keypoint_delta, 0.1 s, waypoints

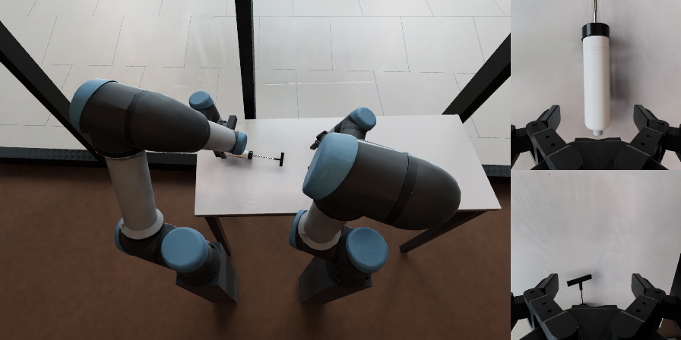R 193 961 564, -40 91 7, -17 -1 -98, 85. L -142 1034 661, 21 98 -4, -19 0 -98, 85. Camera 1086, -2 88 47, 100 2 0

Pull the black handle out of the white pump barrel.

R499500499501500505501502496 L500475501499500496500500505
